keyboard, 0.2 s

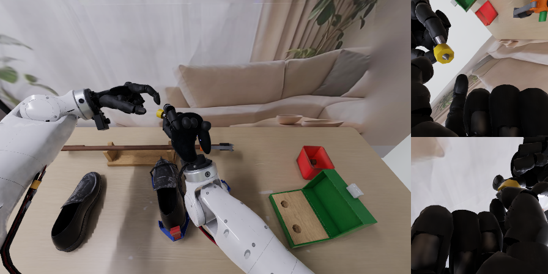R -110 281 355, -85 -5 53, -36 79 -50, 6, tips -2 -143 196, 14 -153 193, -4 -124 119, -5 -129 104, 21 -117 96. L -153 278 385, 85 5 -52, 52 6 86, 39, tips -23 134 205, 0 175 196, -4 128 108, 4 136 94, 15 128 80. Camera 622, -1 72 70, 100 1 0

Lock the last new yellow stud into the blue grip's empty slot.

R> x6 L> x1
